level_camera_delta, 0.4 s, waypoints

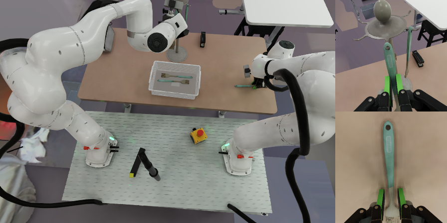R 550 966 609, 1 100 -1, 0 0 100, 28. L 36 643 764, 21 49 85, 97 0 -25, 12. Camera 980, 0 91 40, 100 0 0

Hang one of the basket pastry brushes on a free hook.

R500500500500500500499 L503505511516500496488
